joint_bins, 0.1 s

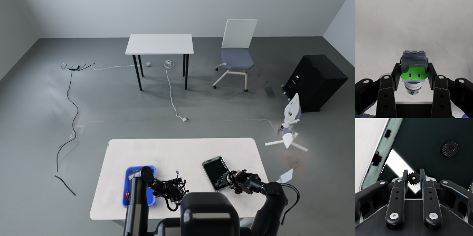R joints 70 -34 -22 70 85 -21 -10, 408 -221 19, 26 27 -93, 72 -69 0, 21. L joints -92 -1 33 -101 1 29 33, 294 61 60, 29 -10 -95, -17 97 -15, 45. Camera -44 71 1294, 62 1 -78, 2 -100 0

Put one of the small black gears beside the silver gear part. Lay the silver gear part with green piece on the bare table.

128 128 128 128 128 128 128 2 129 122 131 134 125 128 124 0
